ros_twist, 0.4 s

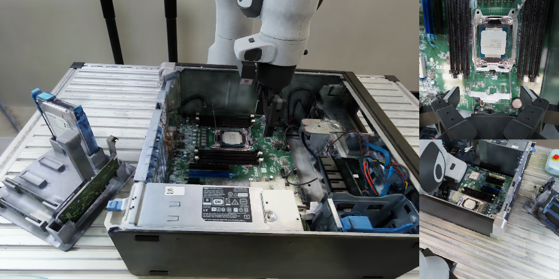R 280 157 82, 9 3 -100, -93 -35 -9, 85. Camera 753 162 459, -69 -19 -70, -32 95 5

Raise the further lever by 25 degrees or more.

twist: {linear: {x: 0.018, y: -0.055, z: 0.003}, angular: {x: -0.02, y: 0.09, z: 0.00}}
gripper: {position: 0.081}
